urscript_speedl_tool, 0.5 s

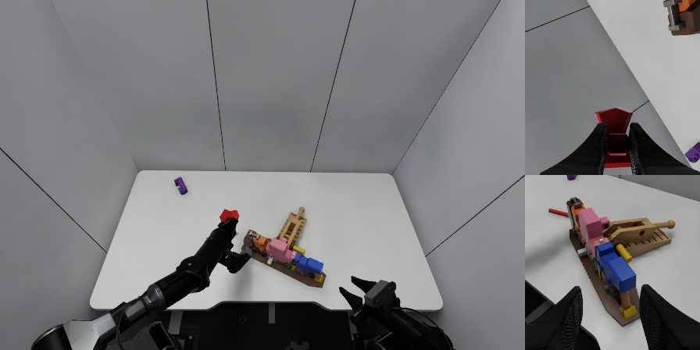R 256 756 234, -55 45 71, 79 1 61, 38. L -76 715 394, 27 48 83, -53 80 -29, 14. Camera 970, 2 77 63, 100 -2 0

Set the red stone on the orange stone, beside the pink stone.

speedl(in_tool([0.000, 0.000, 0.000, 0.00, 0.00, 0.00]), a=5) # right
rq_move(155) # right
speedl(in_tool([0.057, 0.043, -0.017, 0.04, 0.12, 0.69]), a=5) # left
rq_move(255) # left
